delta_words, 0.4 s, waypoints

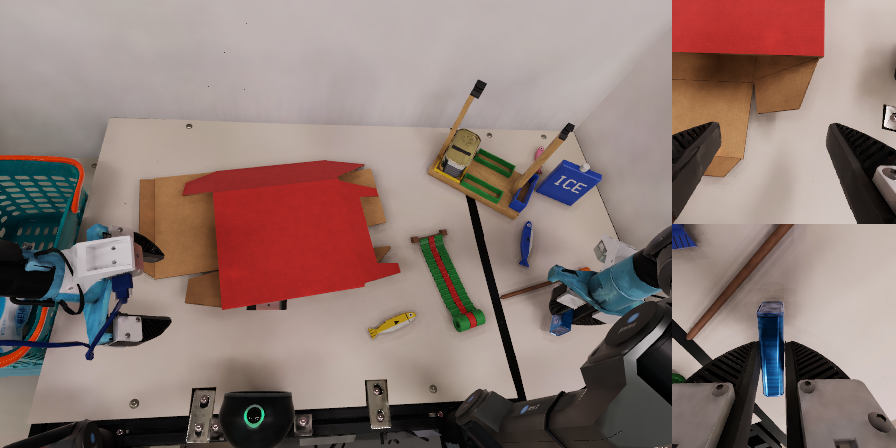R 482 661 202, -2 100 -3, 91 1 -43, 20. L -212 622 207, 58 79 19, 25 5 -97, 92. Camera 711, 9 88 47, 99 -10 0

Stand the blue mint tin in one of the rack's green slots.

R left 16 up 40 away 87 tipaway 3 ccw 27 tipright 7 close 20 L left 1 up 1 away 1 ccw 1 open 1
